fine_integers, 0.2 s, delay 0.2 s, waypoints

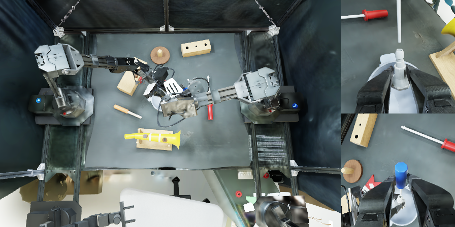R 18 -79 205, 54 -38 -75, -81 -49 -33, 15. L 24 -9 94, -51 -69 -51, -86 43 27, 16. Camera -266 -8 1058, 21 -1 -98, -1 -100 1
1761,-7857,20476,24575,-15655,10899,1505,2370,-898,9413,12608,-17203,3645,1599

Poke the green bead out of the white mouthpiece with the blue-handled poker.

1765,-7457,19876,24585,-15860,10742,0,2407,-938,9367,12621,-17210,3653,0
